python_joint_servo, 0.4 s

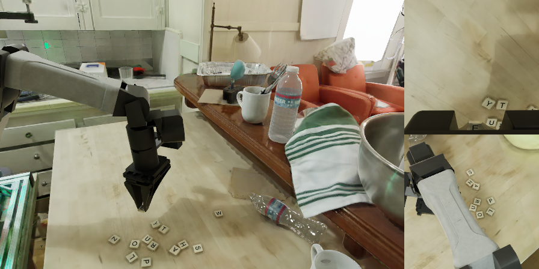R joints -15 117 97 -65 0 -56, 363 -134 56, 8 -2 -100, 66 -75 7, 15. Camera 282 -590 482, 40 79 -46, 90 -44 4
arm.servo_j([-0.262, 2.035, 1.694, -1.143, -0.004, -0.980])
arm.gripper.move(0.015)

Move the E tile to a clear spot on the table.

arm.servo_j([-0.235, 1.949, 1.572, -1.119, -0.020, -0.608])
arm.gripper.move(0.009)
